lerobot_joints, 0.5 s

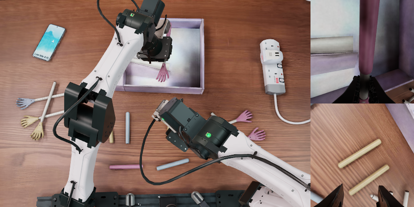R joints 50 78 56 -46 9 -6, 216 -35 129, 34 18 -92, 78 -61 17, 33. L joints -25 133 123 -66 17 -14, 444 0 115, 8 -38 -92, -21 -91 35, 8. Camera 40 30 906, 30 0 -95, -2 -100 -1
{"right_j1.pos": 50.0, "right_j2.pos": 77.6, "right_j3.pos": 55.9, "right_j4.pos": -46.4, "right_j5.pos": 8.6, "right_j6.pos": -6.2, "right_grip.pos": 38, "left_j1.pos": -24.7, "left_j2.pos": 133.2, "left_j3.pos": 122.7, "left_j4.pos": -66.0, "left_j5.pos": 17.3, "left_j6.pos": -14.4, "left_grip.pos": 9}

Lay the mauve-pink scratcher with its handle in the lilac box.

{"right_j1.pos": 38.8, "right_j2.pos": 93.2, "right_j3.pos": 73.2, "right_j4.pos": -68.0, "right_j5.pos": 0.7, "right_j6.pos": 38.5, "right_grip.pos": 38, "left_j1.pos": -25.1, "left_j2.pos": 147.7, "left_j3.pos": 133.4, "left_j4.pos": -66.3, "left_j5.pos": 15.9, "left_j6.pos": -21.6, "left_grip.pos": 0}
